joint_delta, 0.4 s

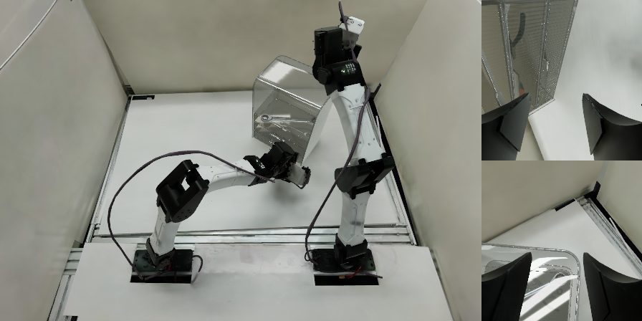R joints 15 118 145 -55 42 21, 511 -269 398, 81 -48 -34, -52 -86 -3, 59. L joints -57 117 82 -8 -11 65, 350 -109 106, 57 -50 -65, -64 23 -73, 59. Camera -184 13 956, 53 2 -85, 0 -100 -3

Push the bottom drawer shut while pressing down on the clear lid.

R500505513495502502501 L501503502501503502501
